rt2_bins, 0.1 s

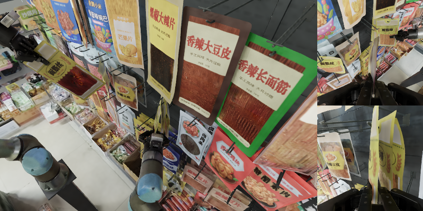R 434 -44 1146, 73 61 -31, 59 -79 -17, 8. L 243 346 1419, 45 -40 -80, -67 -74 0, 2. Camera 93 -370 1816, 50 45 -73, 67 -74 1

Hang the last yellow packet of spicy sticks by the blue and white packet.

0 137 128 125 128 117 130 254 128 128 128 128 128 128 255
